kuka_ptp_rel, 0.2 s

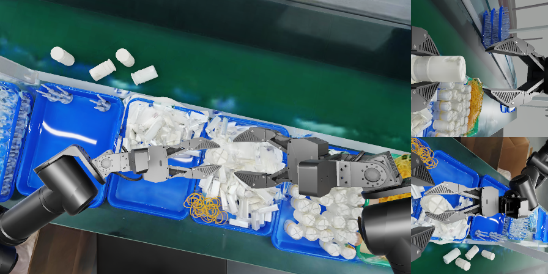R joints -16 -90 17 -109 -50 6 72, 403 -259 316, 3 75 -66, 100 3 8, 63. L joints -39 21 -55 -100 31 26 -31, 401 -212 229, 9 -96 -28, -100 -9 -2, 39. Camera 424 -180 920, 3 -1 -100, -1 -100 1

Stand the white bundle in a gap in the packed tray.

R: PTP_REL {A1 0.37, A2 -4.27, A3 0.68, A4 -2.08, A5 1.68, A6 0.53, A7 -1.43}
R: GRIP(57.9)
L: PTP_REL {A1 -4.31, A2 -1.97, A3 -2.35, A4 -0.97, A5 -0.15, A6 9.37, A7 0.75}
L: GRIP(24.1)
